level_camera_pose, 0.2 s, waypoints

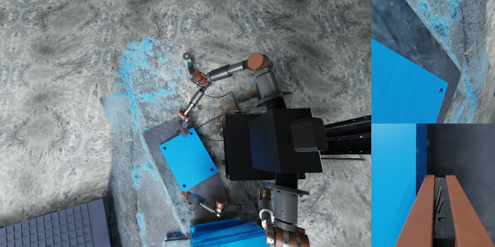R -41 1441 214, -22 94 -25, -48 12 87, 0. L 7 1279 -278, -77 56 30, -52 -83 20, 67. Camera 1497, 0 98 21, 100 0 0
R490860304478594475452512587000 L502820180423556530448417520067

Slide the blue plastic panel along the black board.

R490859303479594474453513587000 L502820180423556530448417521066
